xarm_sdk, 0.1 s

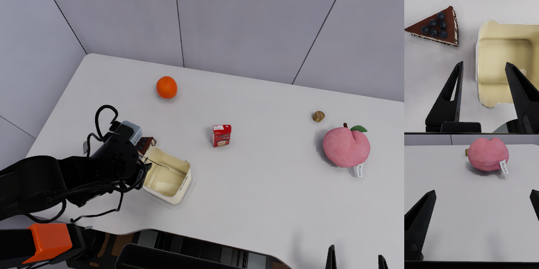R 123 -328 115, 100 1 -2, 1 -100 0, 94. L 217 179 136, 56 -14 -82, -23 -97 1, 45. Camera 60 -8 668, 44 10 -89, 22 -98 0
right.set_servo_cartesian([123.3, -327.7, 115.0, -176.2, -88.7, -3.1])
right.set_gripper_position(850)
left.set_servo_cartesian([217.3, 179.3, 136.3, 179.5, -35.4, -13.0])
left.set_gripper_position(412)

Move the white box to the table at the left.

left.set_servo_cartesian([221.3, 181.4, 113.4, 179.5, -35.3, -13.0])
left.set_gripper_position(351)
